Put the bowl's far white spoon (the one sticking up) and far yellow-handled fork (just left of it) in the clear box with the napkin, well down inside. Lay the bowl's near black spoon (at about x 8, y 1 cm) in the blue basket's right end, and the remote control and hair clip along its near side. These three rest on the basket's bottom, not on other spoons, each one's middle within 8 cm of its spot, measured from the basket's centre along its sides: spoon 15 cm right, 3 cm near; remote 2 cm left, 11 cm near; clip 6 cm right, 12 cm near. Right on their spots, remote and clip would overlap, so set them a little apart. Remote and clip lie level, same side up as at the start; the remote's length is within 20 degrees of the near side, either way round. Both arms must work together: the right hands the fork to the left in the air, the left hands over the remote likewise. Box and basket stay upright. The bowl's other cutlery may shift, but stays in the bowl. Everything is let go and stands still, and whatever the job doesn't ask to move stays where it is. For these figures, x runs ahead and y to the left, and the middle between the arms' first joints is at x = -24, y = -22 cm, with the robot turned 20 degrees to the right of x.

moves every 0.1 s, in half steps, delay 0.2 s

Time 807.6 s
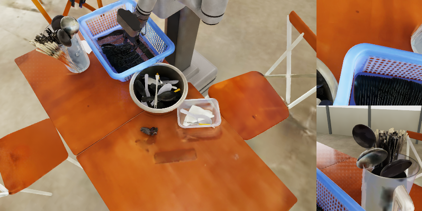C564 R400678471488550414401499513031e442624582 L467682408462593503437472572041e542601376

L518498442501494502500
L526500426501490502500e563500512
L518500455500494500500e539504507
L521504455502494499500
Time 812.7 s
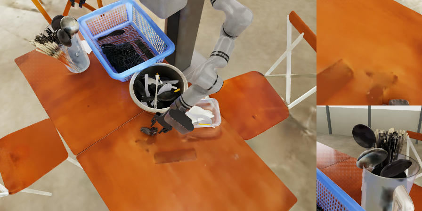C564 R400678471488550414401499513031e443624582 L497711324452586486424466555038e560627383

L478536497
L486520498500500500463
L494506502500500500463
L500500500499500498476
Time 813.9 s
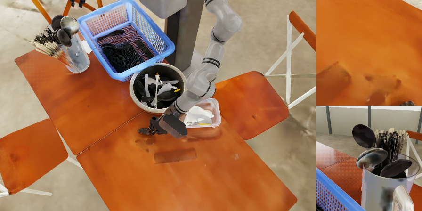C564 R400678471488550414401499513031e443624582 L494717323451586486424466555010e556629382

L506408501
L506410508
L501412517e532462502
L497412522e529464505
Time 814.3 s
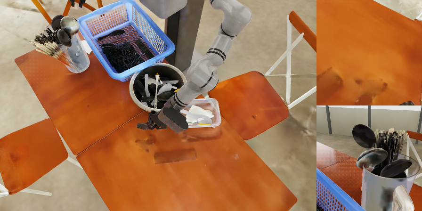C564 R400678471488550414401499513031e443624582 L493701326451586487424465555010e561622382

L506454513
L509486498
L506500498
hold
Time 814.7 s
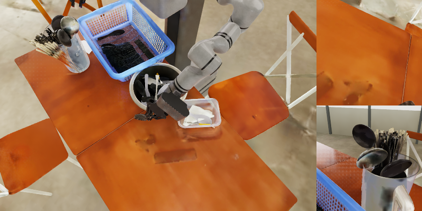C564 R400678471488550414401499513031e443624582 L492690329451586486424466555010e566617382

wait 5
L486488524500508500492
L472476548500516500492
L465468556500520500492
L479480532500512500492
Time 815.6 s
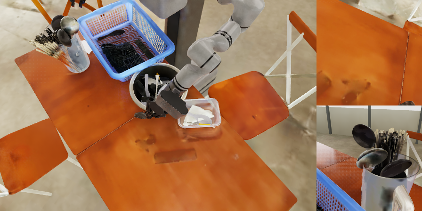C564 R400678471488550414401499513031e443624582 L489687333451587489427467560010e566616382

L477482536500512500492
L474478554500514500492
L468474563501518502492
L483484536501510502492
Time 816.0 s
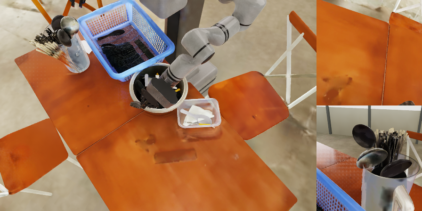C564 R400678471488550414401499513031e443624582 L484683343451587494434467567009e566614382

L483490539500512500492
L478490556500518500492
L475490565500520500492e496510498
L478492569501520502492e494514499
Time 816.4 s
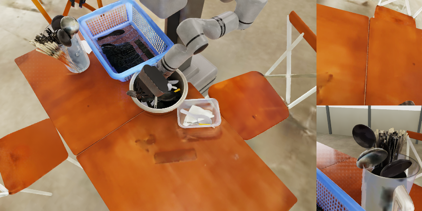C564 R400678471488550414401499513031e443624582 L480680353450587499442467574009e566613382

L477496571501522502492
L480498572502522499492
L485498545502514499492
L486500547501514502492
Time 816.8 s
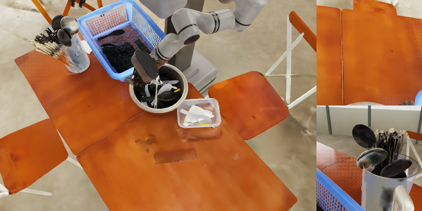C564 R400678471488550414401499513031e443624582 L476679366451587507453467582009e566614382

L483500562501518502492
L480502575503520500492
L488500546503512500492
L488500546500512500492
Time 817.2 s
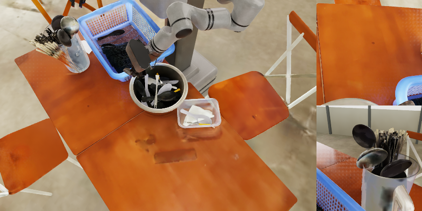C564 R400678471488550414401499513031e443624582 L473679378452587513464467587009e564615381

L483500562500516500492
L478500576501520502492e475520494
L486500544501512502492e482518496
L486498547501514502492
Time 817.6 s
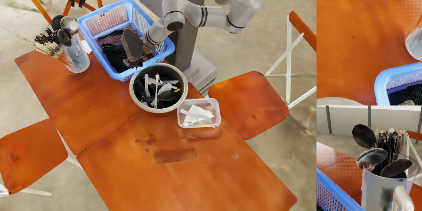C564 R400678471488550414401499513031e443624582 L470679389454587518473467590009e561616380

L483498559500518500492
L481500576500522500492
L488500546500512500492
L486500547501512502492
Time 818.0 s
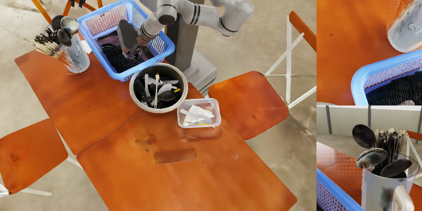C564 R400678471488550414401499513031e443624582 L467679400456587523484467593009e556618379

L484504561500518500492
L481504576501522502492
L486500547501514502492
L486504547500514500492e464520500
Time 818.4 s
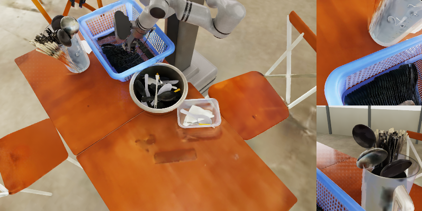C564 R400678471488550414401499513031e443624582 L464680411459587528494467594009e550619378

L484510561500518500492
L482512578503524500492
L489506547503514500492
L490510546501516502492
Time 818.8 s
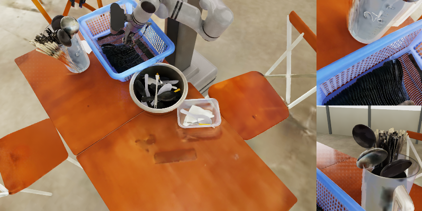C564 R400678471488550414401499513031e443624582 L462682422463587533506467594009e542623378

L487518558500524500492
L486514562502524499492
L484518561501526502492
L486526567501528502492
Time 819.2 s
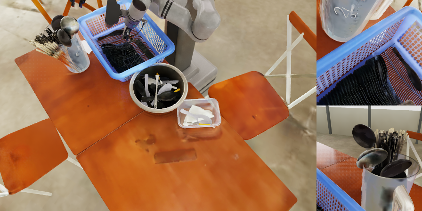C564 R400678471488550414401499513031e443624582 L459685433469587538521467592009e532626379

L489520560503524500492
L489522560501524502492
L488530563500526500492
L490524559502524499492
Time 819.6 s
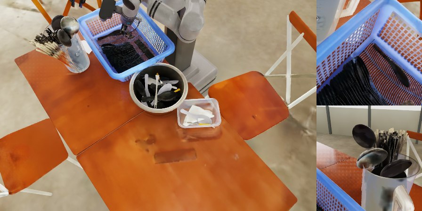C564 R400678471488550414401499513031e443624582 L457690443475587543535467588009e523629382

L489524557503524500492
L490530564503528500492
L492526557502524499492
L494528553503520500492
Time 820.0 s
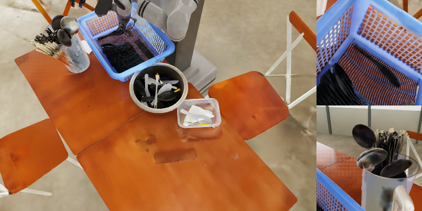C564 R400678471488550414401499513031e443624582 L455696454484587547551466579009e514632387

L495536552501520502492e466530537
L498534545502512499492
L500530536
L500530526
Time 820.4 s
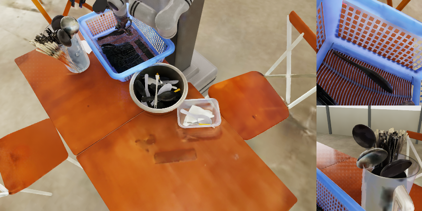C564 R400678471488550414401499513031e443624582 L454703463490587549560466572009e507636393

L500530526
L501530524
L501532524
L502532522
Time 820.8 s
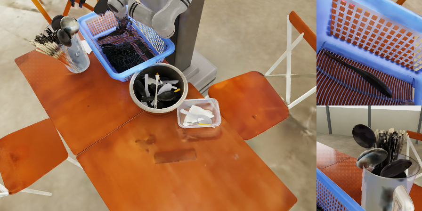C564 R400678471488550414401499513031e443624582 L454709468490587549560466572009e506640397

L500530523
L501518517501500502522
L502504509501500502522
L501500504500500500518
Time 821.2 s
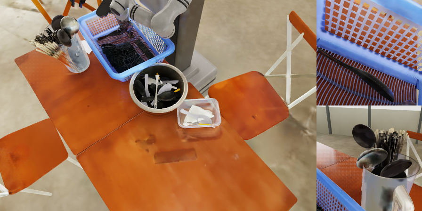C564 R400678471488550414401499513031e443624582 L454715471490587549561466572012e506643399

hold
hold
hold
hold
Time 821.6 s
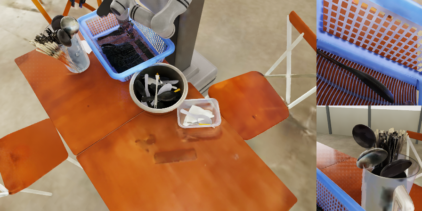C564 R400678471488550414401499513031e443624582 L454715471490587549561467572029e506643398

L504478489
L506456475
L504444466
L506444465
L507430457
L509420450
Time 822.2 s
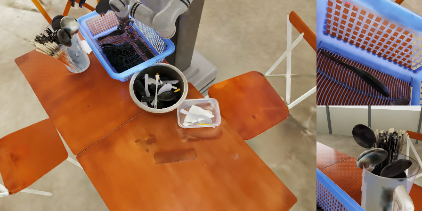C564 R400678471488550414401499513031e443624582 L456705466490587549561466572029e507638394

L509418447
L509418447
L505452468
L501486489
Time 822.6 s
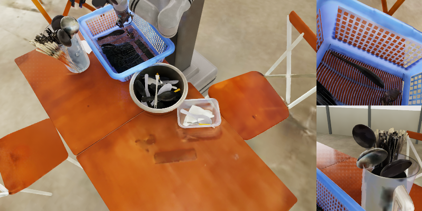C564 R400678471488550414401499513031e443624582 L457688456490587549561466572029e509631389

hold
hold
hold
hold
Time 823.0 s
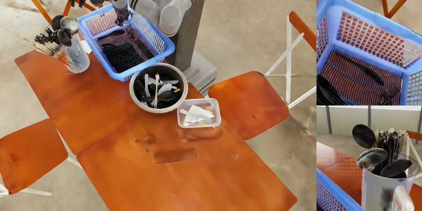C564 R400678471488550414401499513031e443624582 L457687454490587549560466572029e510628387

hold
hold
hold
hold
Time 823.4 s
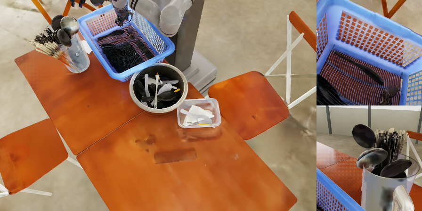C564 R400678471488550414401499513031e443624582 L458686455490587549561466572029e510628387

hold
hold
hold
hold
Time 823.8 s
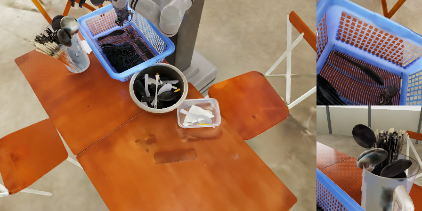C564 R400678471488550414401499513031e443624582 L458686455490587549561466572029e510628387

hold
hold
hold
hold
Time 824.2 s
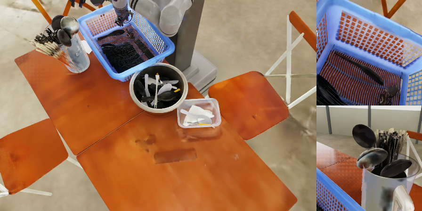C564 R400678471488550414401499513031e443624582 L458686455490587549561466572029e510628387

done
